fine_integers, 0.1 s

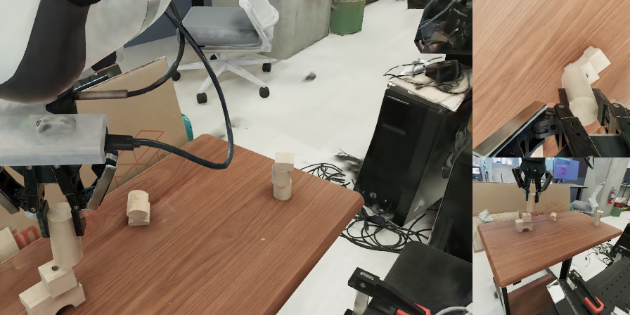R 602 149 135, 4 0 -100, 71 70 3, 31. Camera 210 335 481, 52 -65 -55, -78 -63 0
60190,14912,13511,11983,28659,223,3136

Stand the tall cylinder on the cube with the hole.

62298,16160,12749,12099,28859,74,41
